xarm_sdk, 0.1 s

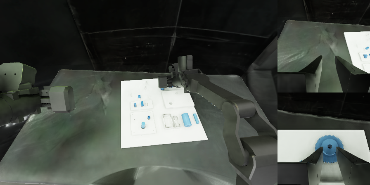R 602 -176 55, 68 8 -73, 12 -99 0, 20. L 352 253 267, 75 0 -67, 2 -100 2, 21. Camera 153 -3 551, 59 2 -81, 2 -100 -1
right.set_servo_cartesian([602.0, -176.1, 55.0, 180.0, -43.1, 6.7])
right.set_gripper_position(202)
left.set_servo_cartesian([351.7, 253.4, 267.2, 177.9, -48.3, 2.7])
left.set_gripper_position(210)

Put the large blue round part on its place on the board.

right.set_servo_cartesian([602.8, -179.7, 54.3, 179.3, -43.1, 6.7])
right.set_gripper_position(212)
left.set_servo_cartesian([351.8, 253.6, 267.2, 177.9, -48.2, 2.8])
left.set_gripper_position(211)
